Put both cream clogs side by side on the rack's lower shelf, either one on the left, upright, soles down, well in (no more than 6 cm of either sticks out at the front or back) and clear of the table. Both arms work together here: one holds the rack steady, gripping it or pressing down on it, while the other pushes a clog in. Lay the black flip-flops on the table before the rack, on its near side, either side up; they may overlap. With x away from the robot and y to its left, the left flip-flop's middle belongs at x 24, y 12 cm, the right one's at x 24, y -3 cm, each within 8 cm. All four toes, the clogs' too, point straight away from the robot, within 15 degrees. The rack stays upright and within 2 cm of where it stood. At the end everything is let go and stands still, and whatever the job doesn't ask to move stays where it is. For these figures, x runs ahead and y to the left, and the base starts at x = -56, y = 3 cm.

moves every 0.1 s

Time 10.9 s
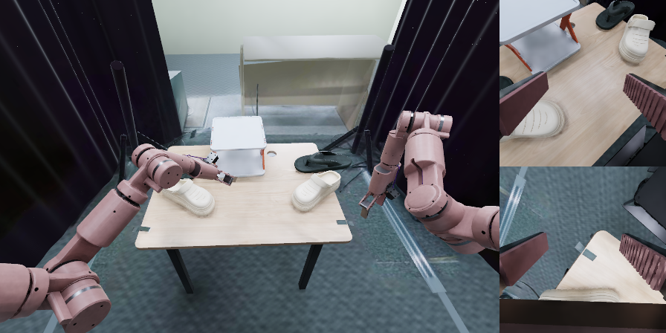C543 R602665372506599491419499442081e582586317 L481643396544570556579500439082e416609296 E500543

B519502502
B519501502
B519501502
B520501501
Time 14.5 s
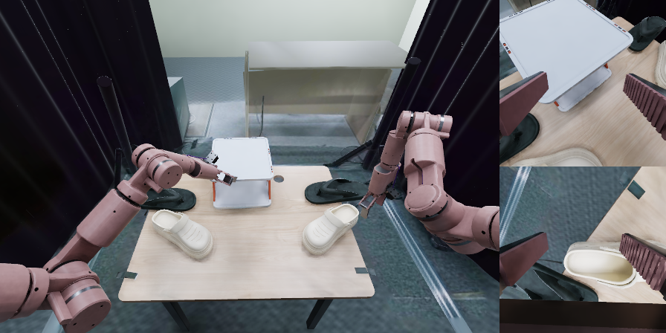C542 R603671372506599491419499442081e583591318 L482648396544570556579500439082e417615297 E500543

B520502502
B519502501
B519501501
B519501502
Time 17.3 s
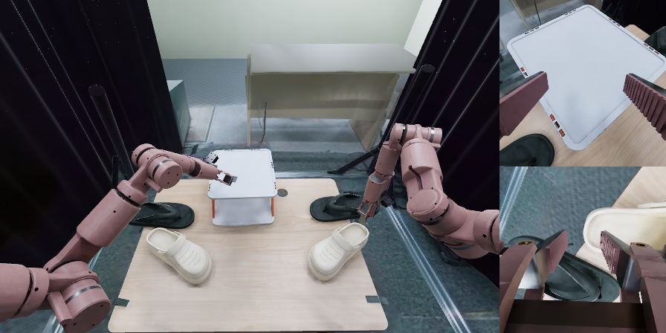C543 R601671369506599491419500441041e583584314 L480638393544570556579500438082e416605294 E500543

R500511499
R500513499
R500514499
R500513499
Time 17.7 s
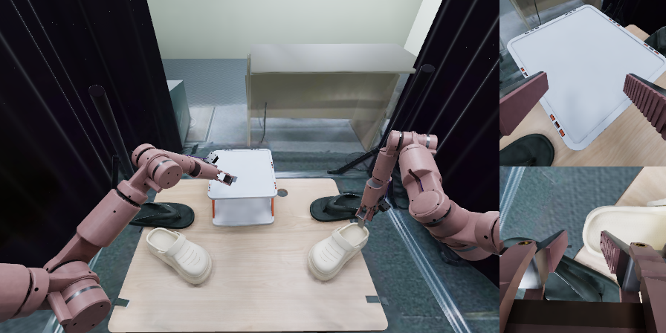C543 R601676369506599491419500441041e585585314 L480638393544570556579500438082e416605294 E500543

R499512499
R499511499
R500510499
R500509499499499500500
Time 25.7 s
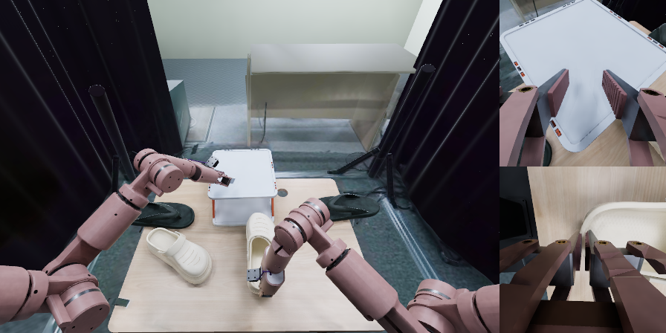C543 R508676314489599509501491600004e568608270 L480643393544571556579499439040e415606292 E500543

R499504513e504498513 L498513497
R500504513e503496514 L499513497
R501503510 L499511499
R499503510 L499507499
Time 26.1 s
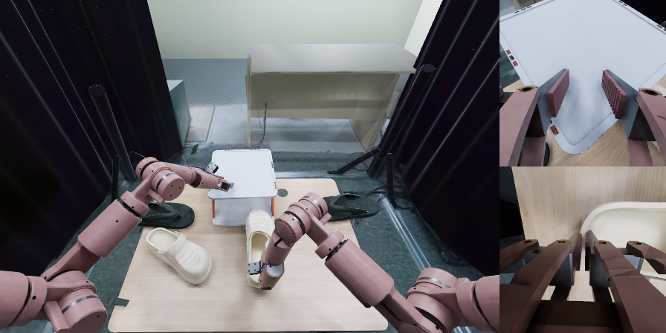C543 R508678319489599509501491600004e569607275 L479648392543571556579499439040e415608290 E500543

R499504512 L498504498
R499504513 L498503498e493502500
R499504514 L499504498e493502500
R499504513 L498504498
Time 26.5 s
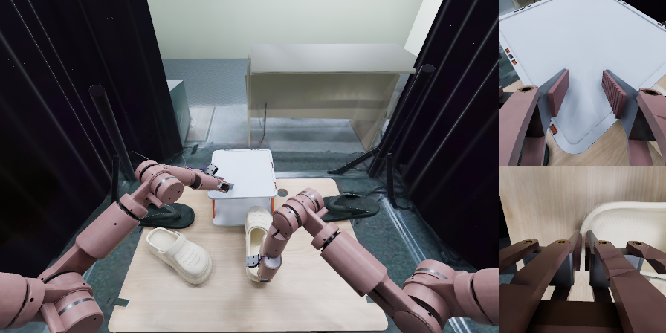C543 R507680324489599509501491600004e568605278 L479648392544570556579500439040e413609290 E500543

R499503513e501494513 L498503498
R499503513e502494514 L498504497
R500503511500499500497 L498504497
R500502510 L499503499
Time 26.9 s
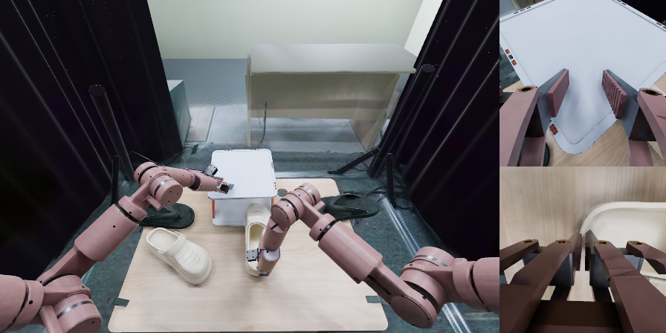C543 R507681329488599509500491600004e568602283 L479648391544569557579500438041e413609289 E500543

R500502513 L499503499
R500502514 L499502499
R500502513 L499502499
R499502514 L499502499
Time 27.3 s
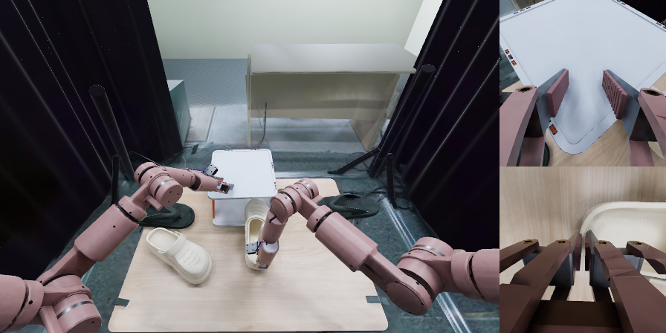C543 R506682335488599509500491600004e566599287 L479648391544569557579500438041e413609289 E500543

R499503513 L500502499
R500502513 L500502499
R500501510 L499502499
R500502509 L499502499
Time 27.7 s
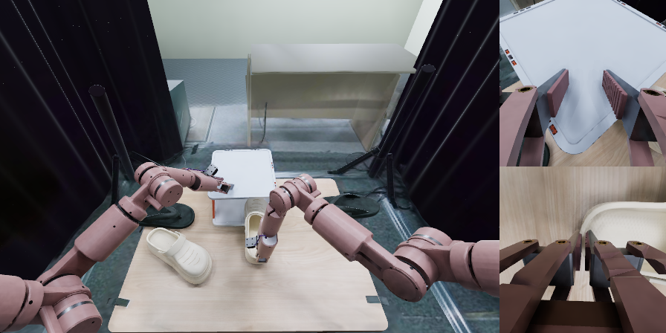C543 R506683340488599509500491600004e565596290 L479648391544569557579500438041e413609289 E500543

R499502512 L499502499
R499500514502500500522 L499502499
R499498514505499501522 L499502499
R500498514507499501516 L499502499
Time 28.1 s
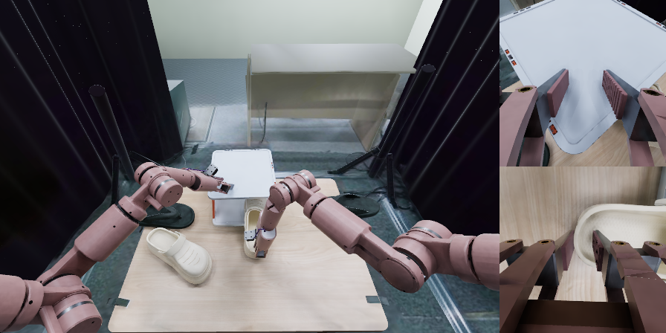C543 R505682347487598514499486599023e564594292 L479648391544569557579500438041e413609289 E500543

R500499513507499501500 L500502499
R500499510505500500500 L499502499
R500499511506500500500 L499502499
R499498514507499501500 L500502499
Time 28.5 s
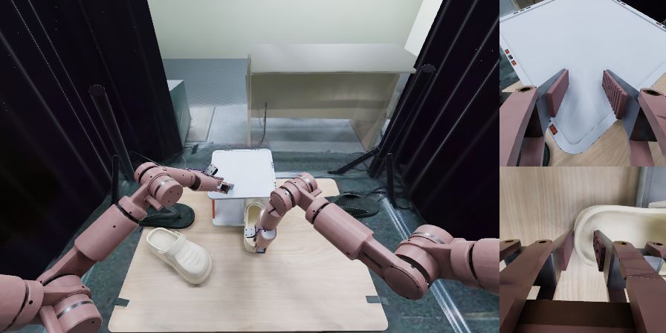C543 R505682352485596523499476597024e566596290 L479648391544569557579500438041e413609289 E500543

R500499514507499501500 L499502499
R500499513507499501500 L499502499
R500499510505500500500 L500502499
R500500511505500500500 L499502499
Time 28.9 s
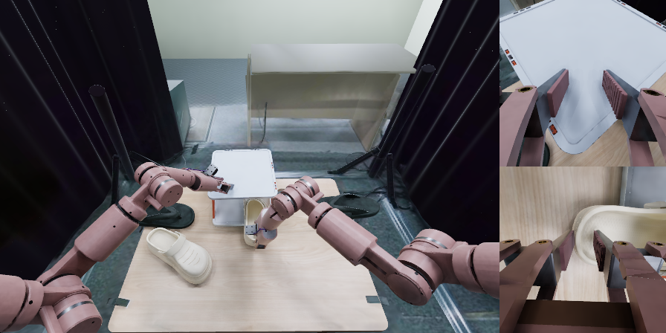C543 R505681358484593532498467594024e568599289 L479648391544569557579500438041e413609289 E500543

R499498514507499501500 L499502499
R500499513507499501500 L499502499
R500499513506499500500 L499502499
R500499511505500500500 L500502499
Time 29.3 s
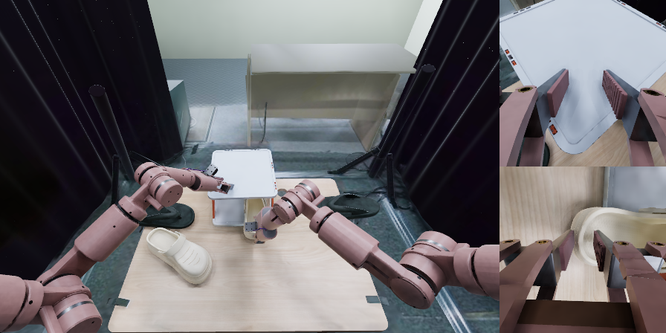C543 R504680364483589542498457590024e569600288 L479648391544569557579500438041e413609289 E500543

R500499511506500501500 L499502499
R500498513507499501500 L499502499
R501499513507499500500 L499502499
R500499512505500500500 L499502499
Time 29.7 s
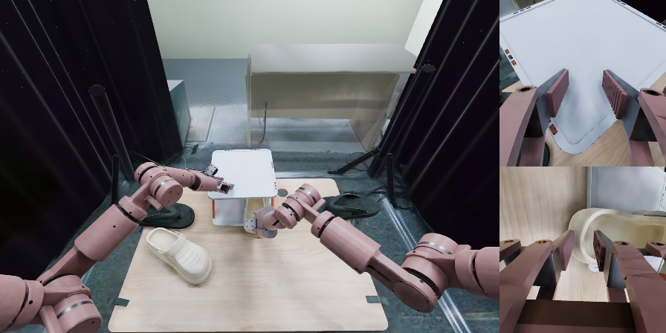C543 R504680369482584550497448586024e571601288 L479648391544569557579500438041e413609289 E500543

R500499511505500501500 L500502499
R500498511506499501500 L499502499
R500500506503499500500 L499502499
R502496498 L501498501
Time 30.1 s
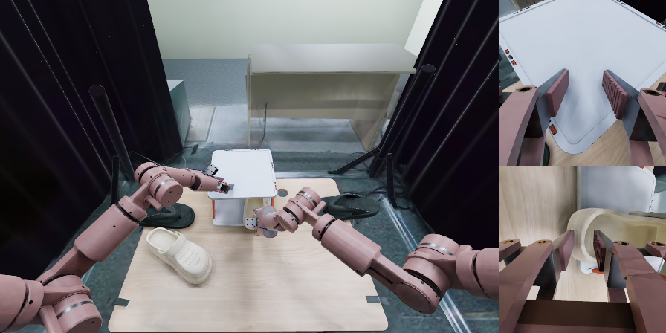C543 R504679373480581555497443582024e572602287 L479648391544570557579500438041e413609289 E500543

R502490495 L503494504
R503491494 L500492503
R502490493 L496490501
R502489492 L494489498
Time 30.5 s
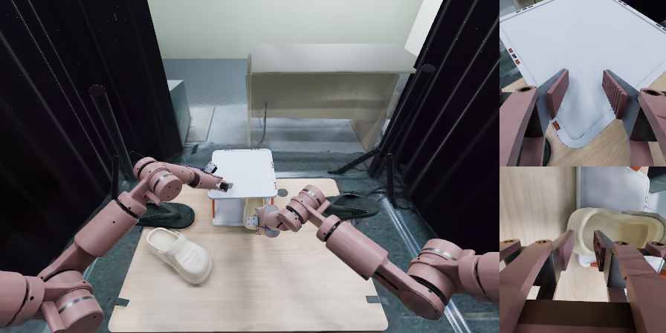C543 R505674370481581555497443582024e574604285 L478646391543571556579499439041e413608291 E500543

R502489493 L492490497
R503489493 L492491497
R503490494 L493493497
R501495497 L496496499
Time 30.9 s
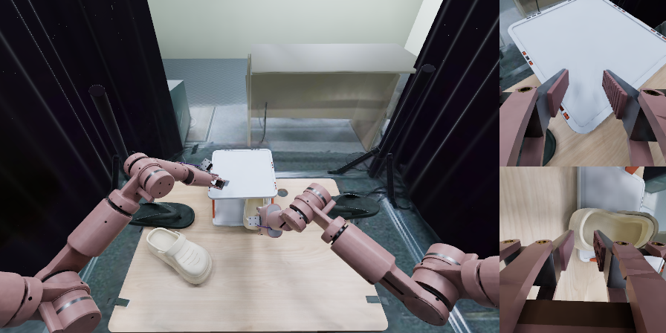C543 R506670368481581555497443582024e576606284 L475643390544571556579499439041e411609291 E500543

hold
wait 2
L499500501e499500500
L495500504499497499500e500499501
L490500507498494498500e501499501
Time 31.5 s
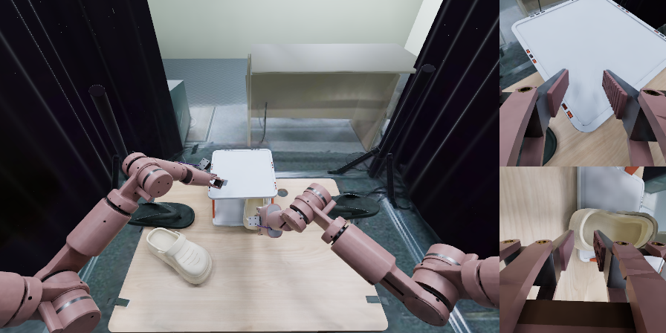C543 R506670367481581555497443582024e576606284 L473643391543571556581498441041e411609291 E500543

L485500510497491497500e501498502
L480500513496488496500e502497503
L476500514495485496500e503496504
L472500515494483495500e504495505
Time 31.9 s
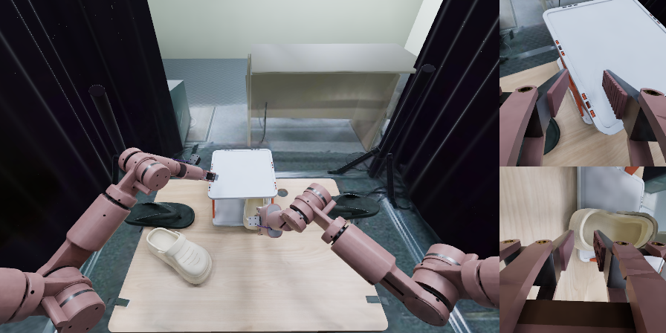C543 R506670367481581555497443582024e576606284 L464643397535573559591489460041e412607292 E500543

L469500516494481493500e504495505
L466501516493478492500e504494505
L463502514493477492500e505493506
L462502512493476491500e505493505
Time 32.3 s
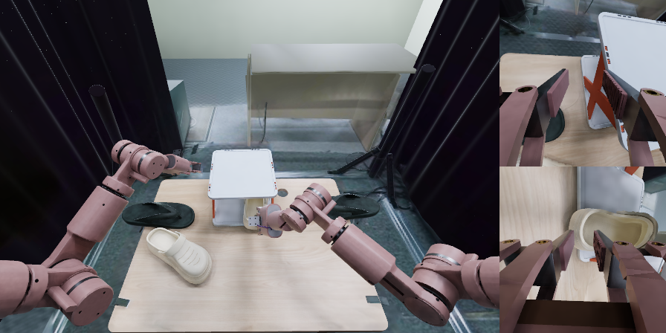C543 R506670367481581555497443582024e576606284 L448644403523576561597475495041e414605294 E500543

L460504510492474490500e506493506
L460505507492472489500e507492506
L461506504492471489500e507492506
L462508500492471489500e507491506
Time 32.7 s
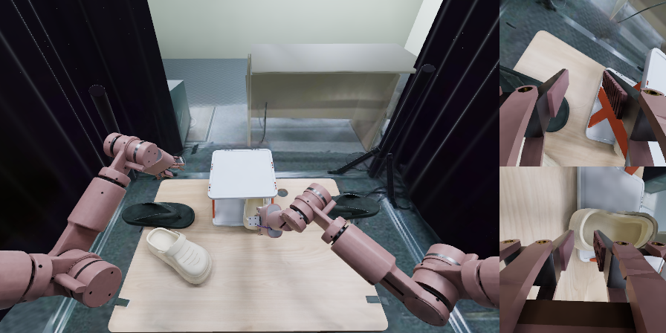C543 R506670367481581555497443582024e576606284 L430647405510581558583461540041e417602296 E500543

L465509496492470488500e507491505
L467511493492469488500e508491505
L469512490492469488500e508490505
L472513486492469488500e508491505
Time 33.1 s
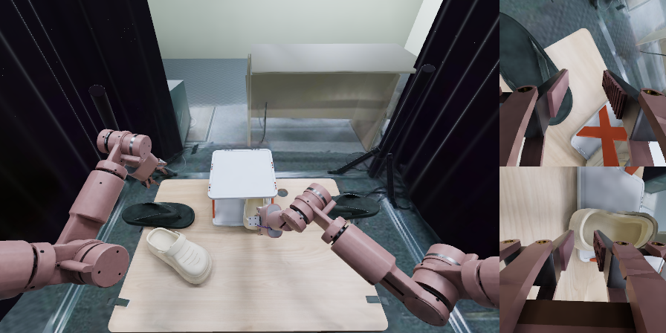C543 R506670367481581555497443582024e576606284 L416653401499587549546457578041e420598298 E500543

L478514483492470488500e508490504
L482515481492470488500e509490504
L485514479492470489500e509490504
L490514478492471490500e509490503
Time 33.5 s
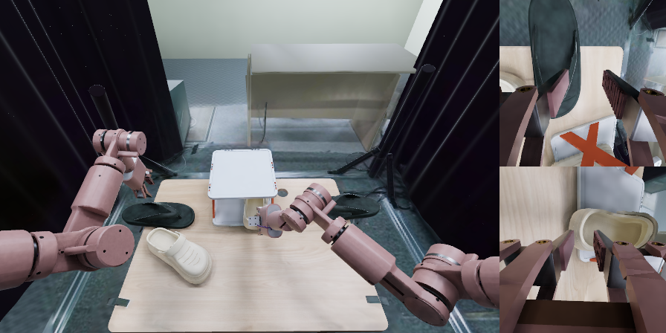C543 R506670367481581555497443582024e576606284 L408659392495593536497464593041e424594300 E500543

L494514477492473491500e509491503
L497513475492474492500e509491502
L500512475493474492500e509491501
L504511476493476493500e509491501
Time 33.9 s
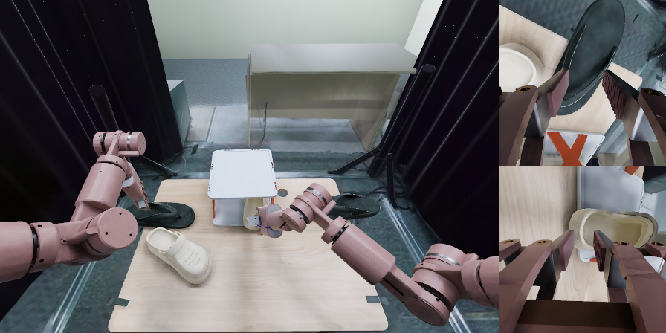C543 R506670367481581555497443582024e576606284 L406665381495597522455478587041e428590301 E500543

L506511476492478494500e507491502
L507509477493480495500e507492502
L509508479494482495500e507492500
L510507481494483496500e506493501
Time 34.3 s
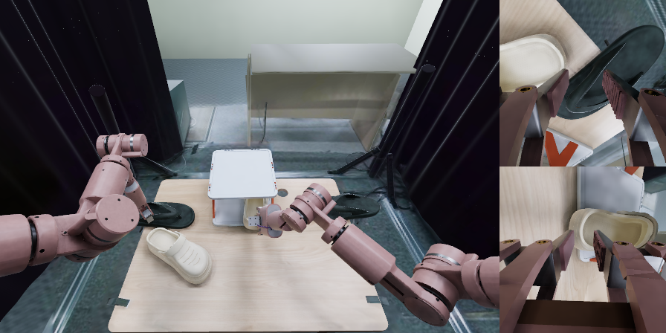C543 R506670367481581555497443582024e576606284 L409670371497599510429491570041e431586301 E500543

L509505482494485497500e505493501
L509504484495488497500e505494501
L508503488496490498500e504495500
L507502490497492499500e503496500
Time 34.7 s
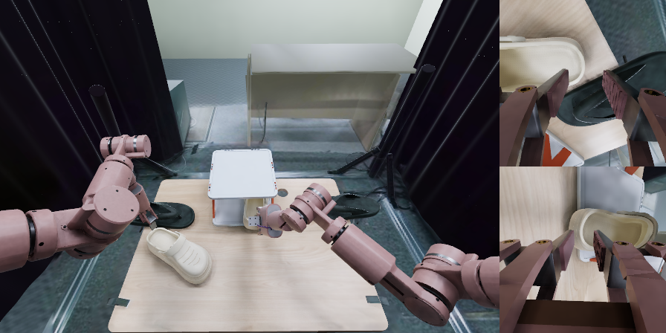C543 R506670367481581555497443582024e576606284 L413671365499600502418498557041e433584302 E500543

L505501493498495499500e502497500
L503501497499497499500e500498501
Le499499501
hold
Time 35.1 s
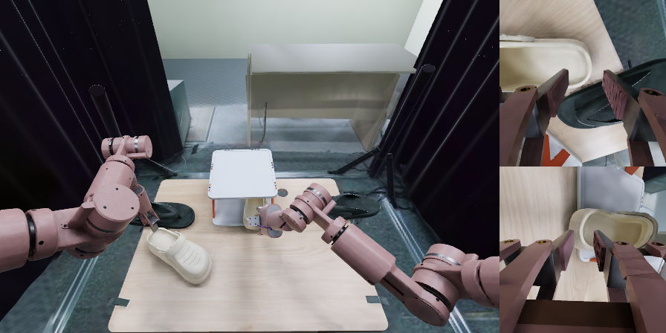C543 R506670367481581555497443582024e576606284 L414672363500600500415500553041e433584301 E500543

hold
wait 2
R500500500500500500516 L499506500
R500500500500500500516 L498512500
R500500500500500500510 L498512500500501500500
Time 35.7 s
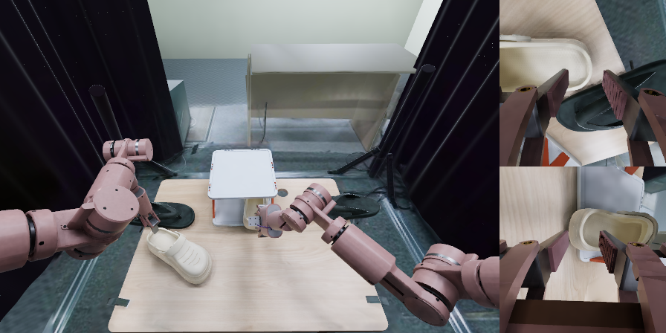C543 R506670367481581555497443582039e576606284 L414675363500600500416500554041e432584301 E500543

R501494500499504504500 L499512500
R501489501497508509500 L499513499
R502488502496508510500 L498513499
R502488501496508510500 L499513500
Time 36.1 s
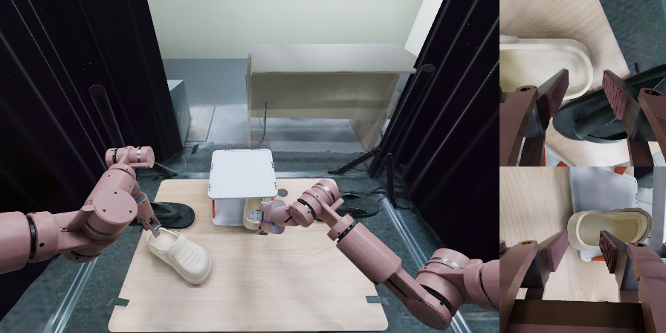C543 R506665367476581554512447584039e577608283 L414680363501600500416500554041e431586301 E500543

R502488501496508510500 L500513500
R502487502496508510500 L500512500
R502488501496508510500 L499507499499500500460
R502488501496508510500 L499502499499500500460
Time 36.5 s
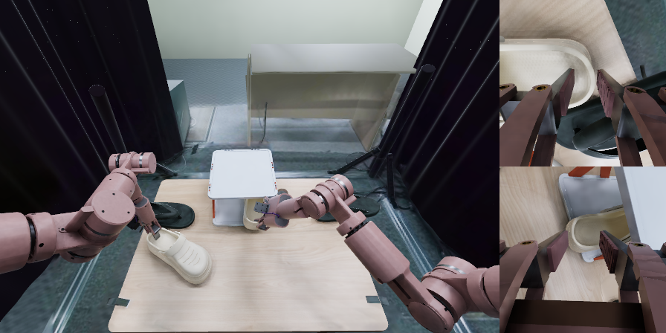C543 R507660368470580552530456585039e578609281 L413684363501600499416501554018e429587302 E500543

R502488501496508510500 L500500501500500500472
R502487501496508510500 L500500500500500500491
R502488501496508510500 L500500500500500500495
R502487502496508510500
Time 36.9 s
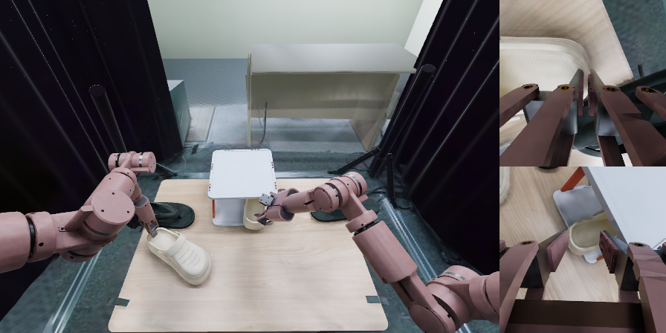C543 R508655368464578551547468582039e579610280 L413684363500600500416500554004e428587302 E500543

R502491501497506507500
R501494501498504505500
R501491502497506507500 L500494500
R501488504496508509500 L500488500
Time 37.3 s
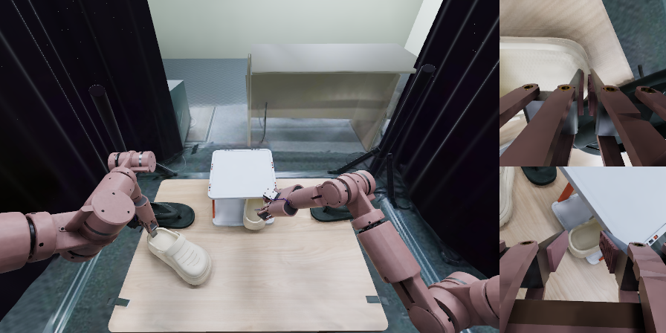C543 R509650369461576551558477578039e578611279 L413683363500600499416501554004e429587302 E500543

R501489504496507509500 L501487500
R500489506497506508500 L501487500
R500489508497505507500 L500487501
R500489508497505507500 L500486501
